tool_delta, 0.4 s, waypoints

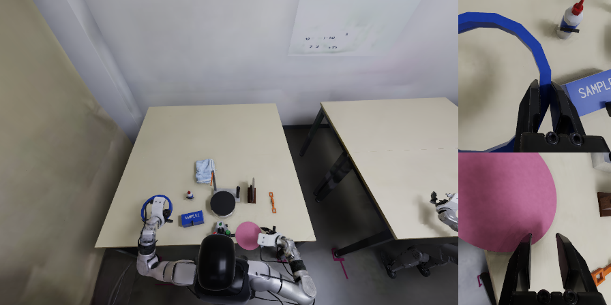R 161 1036 272, -55 65 53, 19 -53 83, 24. L -331 939 351, 12 74 67, 99 0 -17, 12. Camera 1072, -1 79 62, 100 2 0

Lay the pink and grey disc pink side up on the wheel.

R529462469462522447499 L500500500500500500488
